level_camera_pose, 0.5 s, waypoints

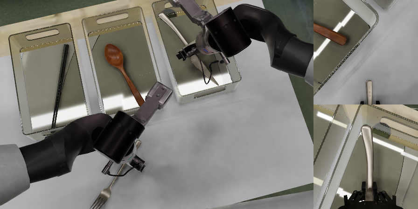R 81 911 412, -22 93 30, 80 0 60, 13. L -70 930 134, 0 100 1, 84 0 -54, 25. Camera 945, 0 96 28, 100 0 0
R520728353478593530580500560013 L482733284500600501584500446025

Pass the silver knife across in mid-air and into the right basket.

R520728353478593530580500560000 L483734283500600500585500447010
